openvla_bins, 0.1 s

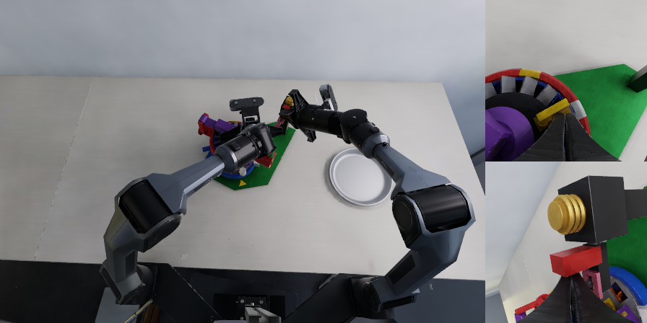R 121 -137 815, -61 -25 75, 43 70 58, 0. L 17 -87 808, -7 -19 98, 99 -10 5, 0. Camera 871, 0 -42 -91

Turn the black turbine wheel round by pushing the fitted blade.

128 128 128 128 128 128 1 128 128 128 128 128 128 0
